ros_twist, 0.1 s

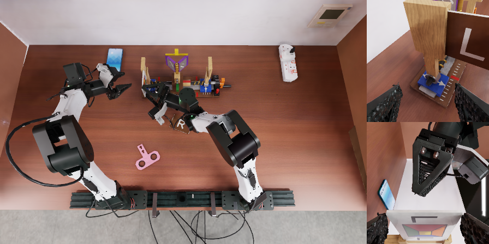R 407 150 168, 36 93 0, -1 0 100, 65. L 464 243 160, 51 -77 -39, -85 -52 -9, 51. Camera 38 5 903, 31 0 -95, 0 -100 0

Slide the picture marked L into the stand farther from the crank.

right_twist: {linear: {x: 0.023, y: -0.001, z: 0.000}, angular: {x: 0.00, y: 0.00, z: 0.00}}
right_gripper: {position: 0.062}
left_twist: {linear: {x: 0.000, y: 0.000, z: 0.000}, angular: {x: 0.00, y: 0.00, z: 0.00}}
left_gripper: {position: 0.052}
